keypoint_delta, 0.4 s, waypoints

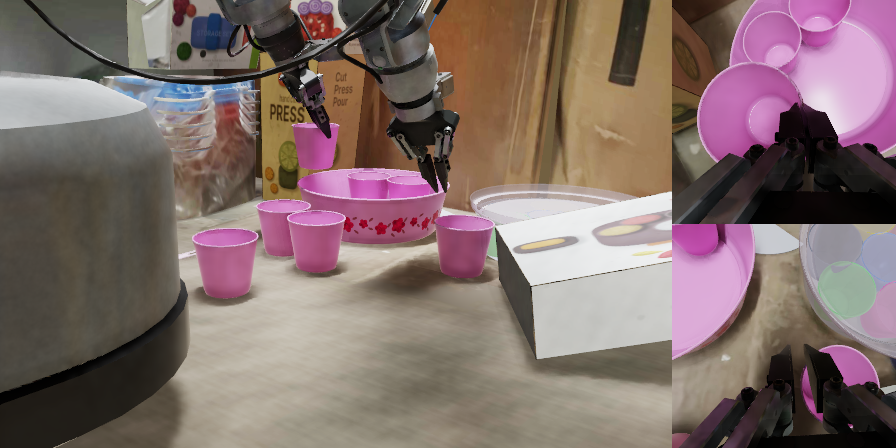R 145 180 866, 33 85 40, 87 -11 -48, 12. L -13 130 1038, 39 86 33, 44 14 -89, 2. Camera 291, 0 26 96, 100 -1 0

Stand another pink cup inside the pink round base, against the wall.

R498501483505501496498501501 L516503509497499504501500496
